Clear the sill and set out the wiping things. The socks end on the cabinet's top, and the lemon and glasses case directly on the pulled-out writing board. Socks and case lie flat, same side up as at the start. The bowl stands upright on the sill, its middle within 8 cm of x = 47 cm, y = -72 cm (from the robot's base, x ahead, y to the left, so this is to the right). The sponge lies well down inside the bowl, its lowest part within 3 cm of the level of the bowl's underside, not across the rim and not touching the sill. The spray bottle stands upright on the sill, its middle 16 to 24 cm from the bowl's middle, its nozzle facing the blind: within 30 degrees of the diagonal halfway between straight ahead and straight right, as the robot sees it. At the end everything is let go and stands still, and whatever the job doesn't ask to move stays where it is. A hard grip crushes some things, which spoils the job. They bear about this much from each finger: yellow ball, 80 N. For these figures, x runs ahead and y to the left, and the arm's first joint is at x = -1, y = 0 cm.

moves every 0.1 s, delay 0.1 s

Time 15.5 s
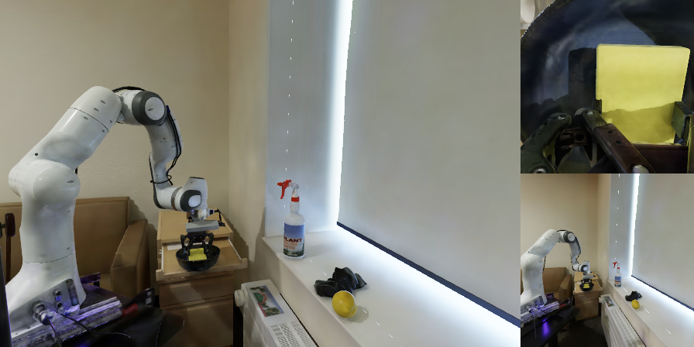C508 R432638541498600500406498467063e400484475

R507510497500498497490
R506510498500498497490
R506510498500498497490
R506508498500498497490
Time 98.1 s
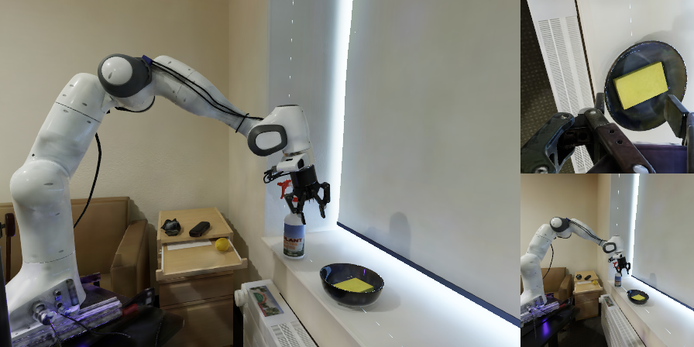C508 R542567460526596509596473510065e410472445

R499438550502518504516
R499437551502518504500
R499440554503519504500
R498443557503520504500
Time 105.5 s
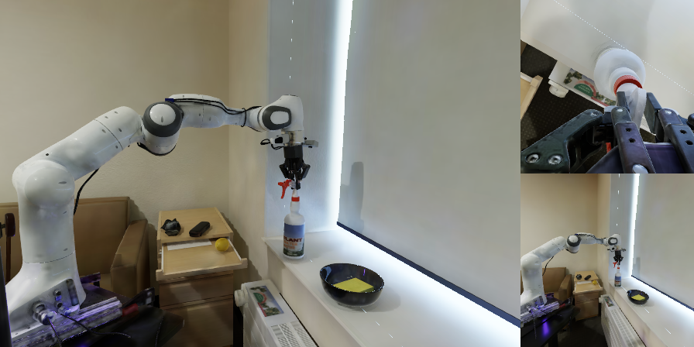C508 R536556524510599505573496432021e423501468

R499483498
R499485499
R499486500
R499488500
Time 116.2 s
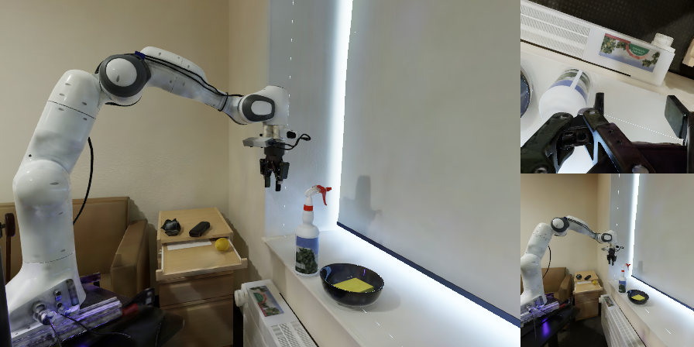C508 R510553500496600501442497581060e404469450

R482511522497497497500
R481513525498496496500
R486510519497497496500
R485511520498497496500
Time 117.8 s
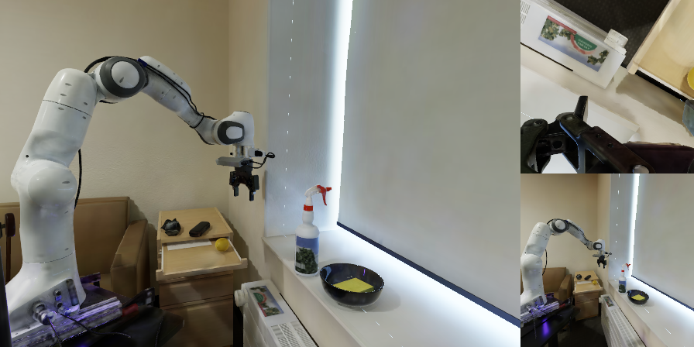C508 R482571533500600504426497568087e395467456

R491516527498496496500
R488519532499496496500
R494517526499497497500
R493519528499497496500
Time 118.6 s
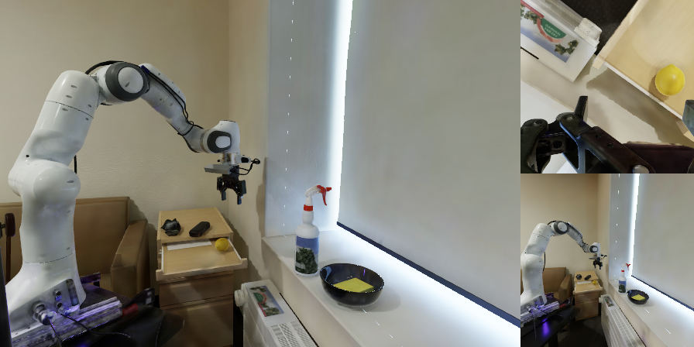C508 R468579549501600506419497559087e393469461

R492519531499496496500
R489520536500495496500
R494517530499497496500
R493518531499496496500
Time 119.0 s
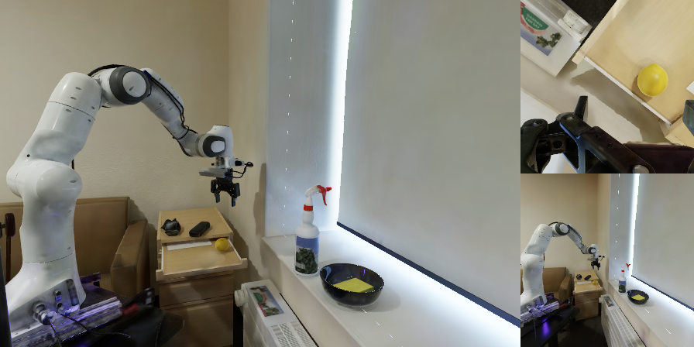C508 R461584557502600507416497554087e392471465

R492518534499496496500
R489520539500495496500
R495517534500497497500
R494518536500496497500
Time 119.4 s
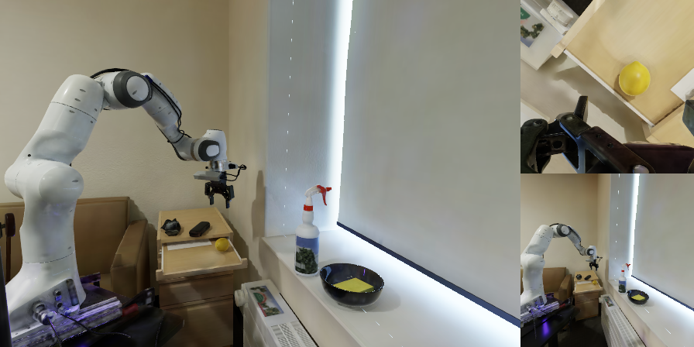C508 R453588565502600509413498549087e391473468

R494519537500496497500
R491521541500495496500
R495518536500496496500
R494519538500496496500
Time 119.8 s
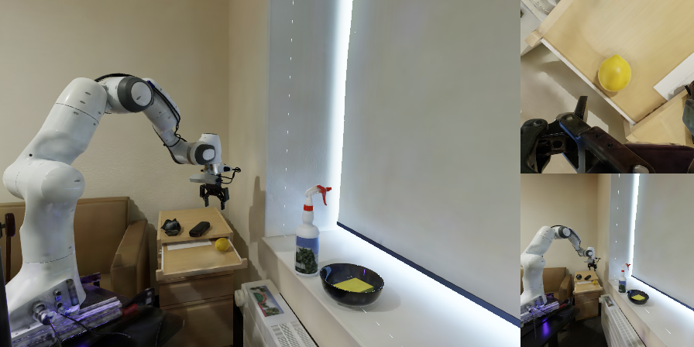C508 R446592573502599510410497544087e391475472

R492520539500496497500
R490521543501495497500
R495519537500497497500
R494520538500496496500
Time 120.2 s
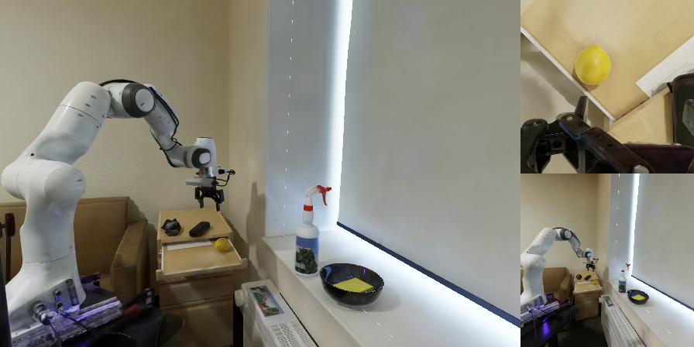C508 R439596581502599511408497538087e390479477

R492521540501496496500
R489523544501495496500
R493520538501496497500
R492521539501496497500
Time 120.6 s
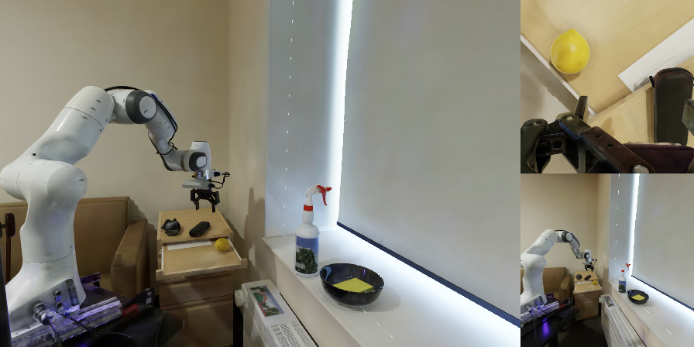C508 R432600589502599513406498533087e389483481

R492522541501496497500
R489523544501495497500
R493520538501496497500
R493521537501496497500
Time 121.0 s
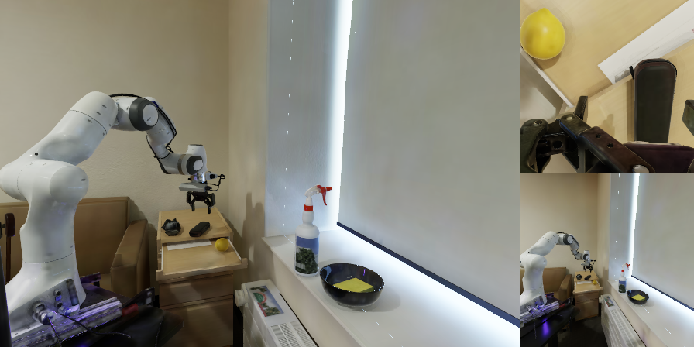C508 R425604598501599515404497527087e388488486

R495520535501496497500
R497519534501497497500
R498517531501497497500
R500516528501497497500
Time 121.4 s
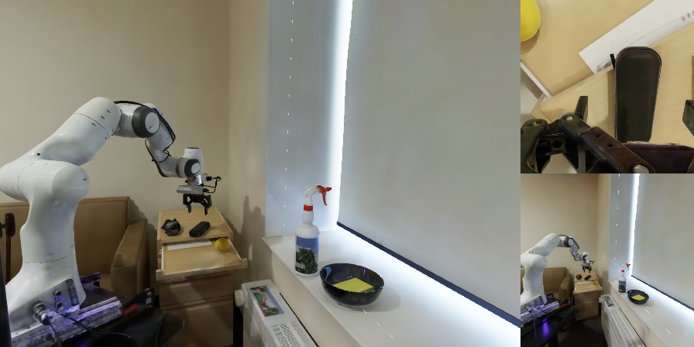C508 R419608605501599516403497523087e387494490

R503514524500498497500
R504513521500498497500
R506512519500498497500
R505512517500499497500
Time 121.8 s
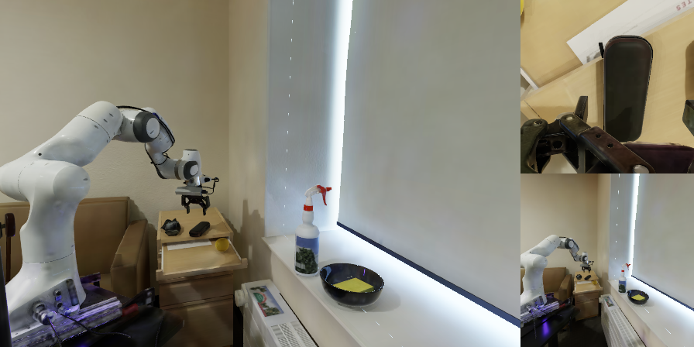C508 R417610609501598517402497520087e386497493

R505512516499499497500
R505512516499498497500
R506511515499499497500
R507511513
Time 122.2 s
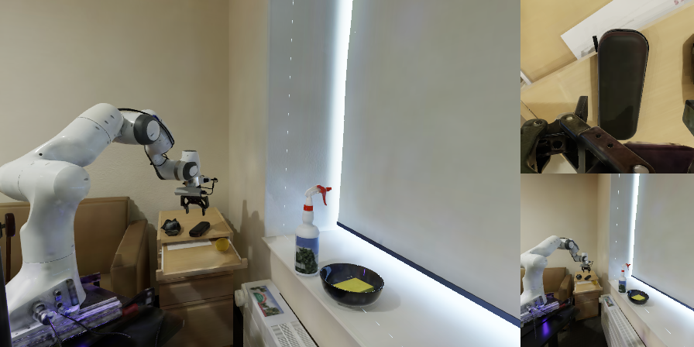C508 R415611612501598518402498519087e386499494

R509510510
R510509508
R511508507
R511508507
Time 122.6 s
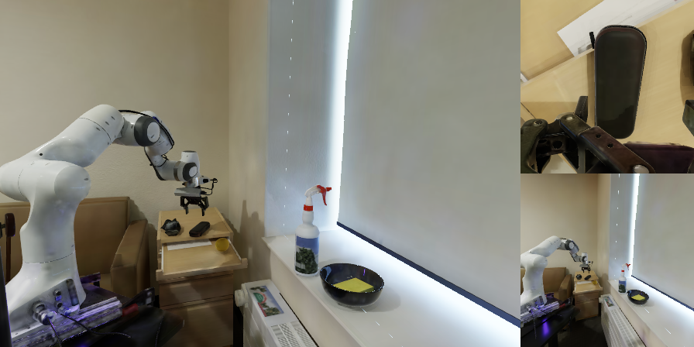C508 R414611613501598518402498519087e386501494

R510508507
R510506508
R509501510
R508495510
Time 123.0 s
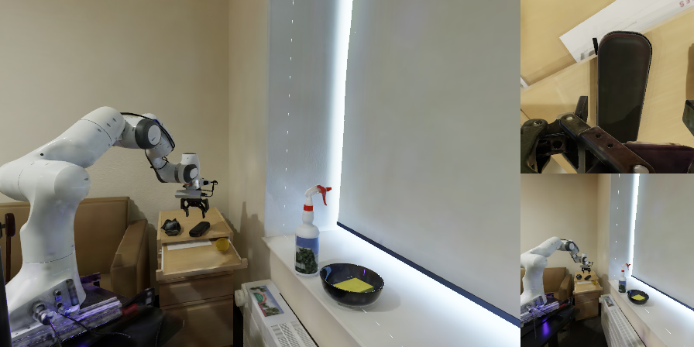C508 R415615612502599516402499518087e386503495

R506491508
R503490504
R501493501
R499497498
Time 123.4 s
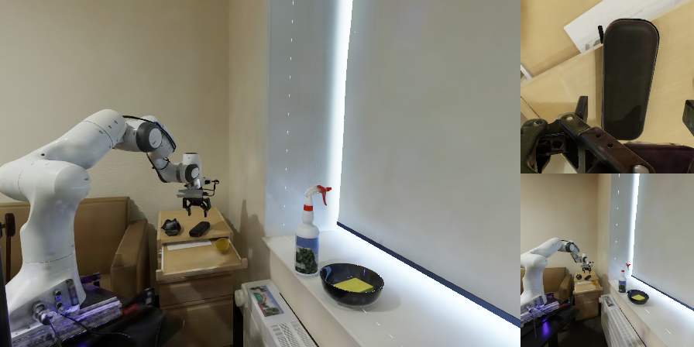C508 R417614615503598517402500519087e386505496

R499499497
R498500496
R498500496
R499500496
R499500496
R499499497
R499498497
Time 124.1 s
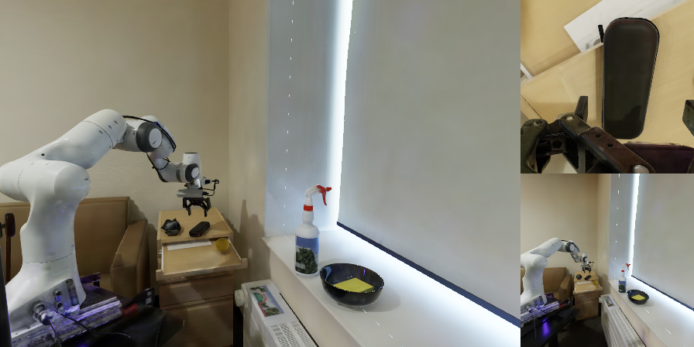C508 R417614615503599517402500519087e386505496

R499498498
R499497499
R500497499
R500498500
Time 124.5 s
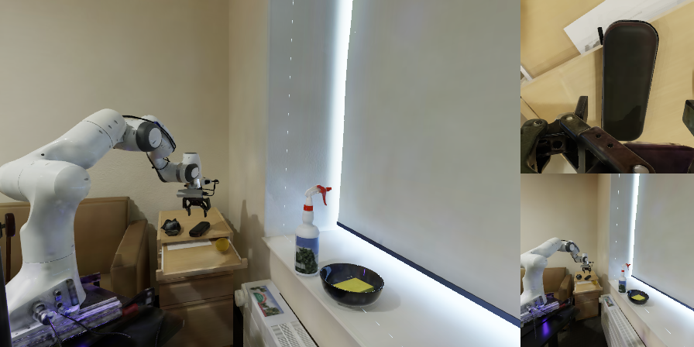C508 R417613615503599516402500519087e386505496

hold
hold
hold
hold
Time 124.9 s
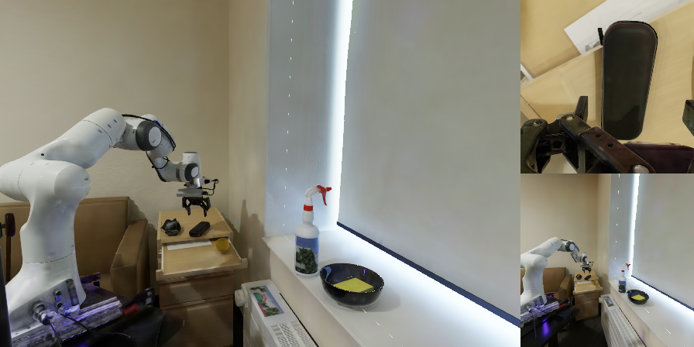C508 R417613614503599516402500519087e386504496

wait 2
R500507503
R500513503
R501528506
R502541509
R502542511
R503544515
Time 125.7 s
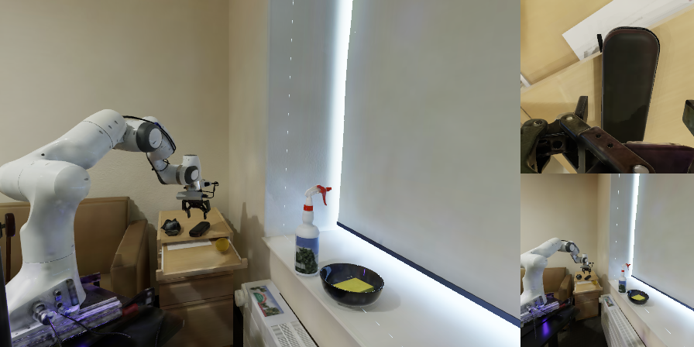C508 R417618613503599516402500519087e387506497

R504543518
R504537519
R504533519
R504526517
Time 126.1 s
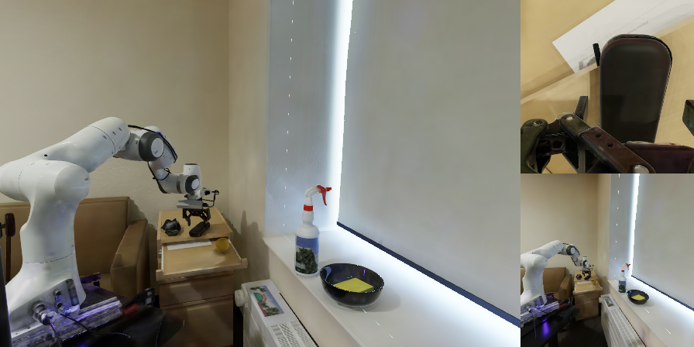C508 R417629614503599515402500519087e387514499

R504521516
R504514514
R503510512
R503507510501500500460
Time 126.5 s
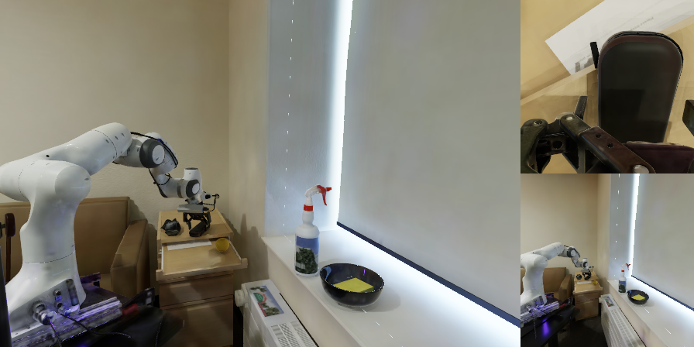C508 R417633616503599516402500519087e387520500

R502506509501500500460
R502506508501500500460
R502507507501500500460
R502507507501500500460
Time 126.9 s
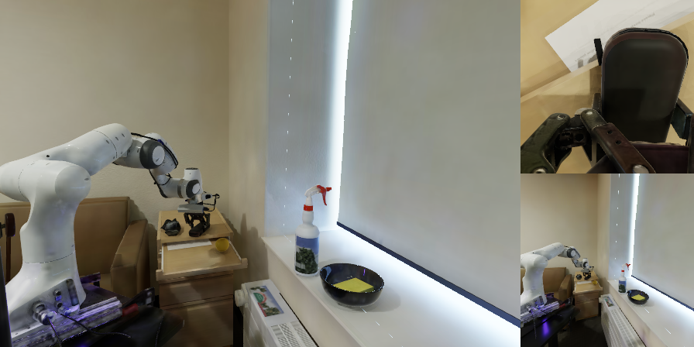C508 R417633617503599517402500519063e387521501

R501507506501500500460
R501507505500500500460
R500507503
R500507501
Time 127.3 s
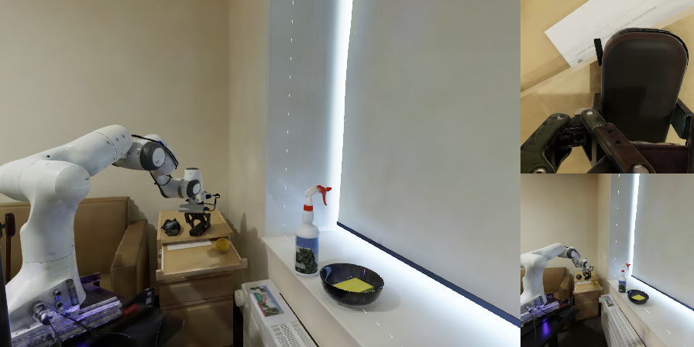C508 R418633618503598517402500519063e387522501

R500507500
R500507500
R500501500
R500495499
R500479499
R500463499
R499455499
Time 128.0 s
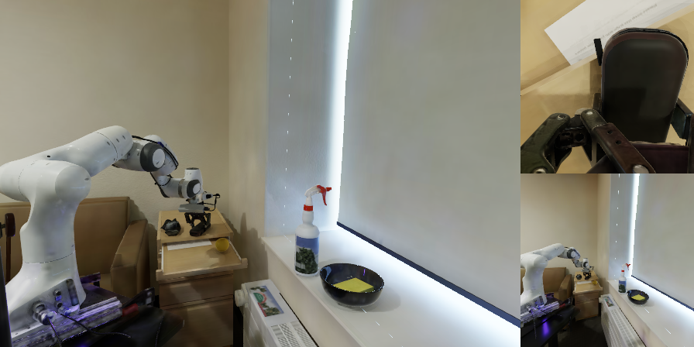C508 R418633619503598517402500519063e387522501

R499449498
R498456496
R497466494
R497476492
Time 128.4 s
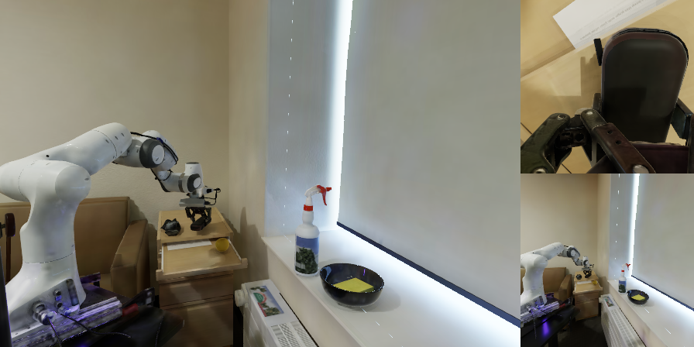C508 R419625620504598518402500519063e387519500

R496482491
R496484491
R497483491
R497483492
